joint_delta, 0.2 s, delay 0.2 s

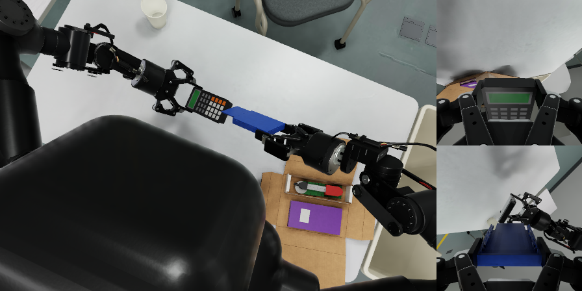R joints 71 -55 -12 105 -74 10 23, 285 -85 281, 10 84 -54, -65 46 60, 72. L joints -75 36 36 -83 129 27 -12, 311 125 138, 15 -78 -61, 98 2 21, 65. Camera 89 -55 1047, 15 7 -99, 44 -90 0

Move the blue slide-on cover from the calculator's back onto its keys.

R525502477504069302501489 L501500495499500497498485
